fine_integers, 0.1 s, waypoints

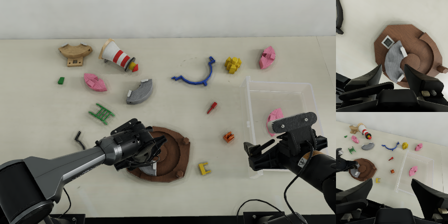R 187 -243 283, 60 16 -79, 27 -96 1, 98. L 208 68 67, 5 5 -100, 52 -85 -2, 55. Camera 9 -10 834, 42 -1 -91, -1 -100 0
18677,-24342,28295,-28625,-4025,-9934,9820,20776,6843,6748,-29849,-8444,-1031,5540

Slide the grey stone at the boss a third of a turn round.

18652,-24386,28254,-28645,-4009,-9950,9820,20972,6441,8348,-30267,-6488,-829,5549
